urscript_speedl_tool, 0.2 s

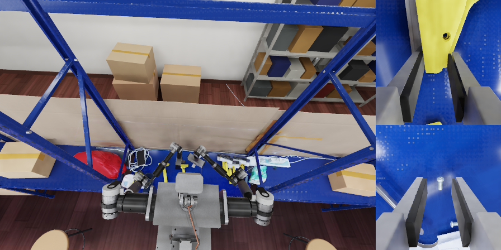R 109 1430 472, 6 100 8, -85 0 53, 17. L -53 1437 468, -7 100 -7, -8 -7 -99, 16. Camera 1464, 2 85 53, 100 -2 0

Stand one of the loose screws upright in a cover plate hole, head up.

speedl(in_tool([0.005, 0.006, 0.012, 0.00, 0.00, 0.00]), a=5) # right
rq_move(203) # right
speedl(in_tool([0.000, 0.000, 0.000, 0.00, 0.00, 0.00]), a=5) # left
rq_move(209) # left
